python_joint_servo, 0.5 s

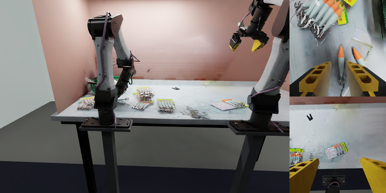R joints -12 78 98 -83 -5 -11, 280 -357 318, 46 -1 -89, 0 -100 2, 94. L joints -10 95 49 -45 -28 -91, 260 340 38, 6 46 -89, 99 -17 -2, 32. Camera -519 126 329, 94 4 -33, 5 -100 0
right.servo_j([-0.217, 1.369, 1.711, -1.447, -0.085, -0.197])
right.gripper.move(0.094)
left.servo_j([-0.181, 1.660, 0.847, -0.782, -0.483, -1.588])
left.gripper.move(0.032)

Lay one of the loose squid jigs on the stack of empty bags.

left.servo_j([-0.181, 1.718, 0.812, -0.666, -0.476, -1.559])
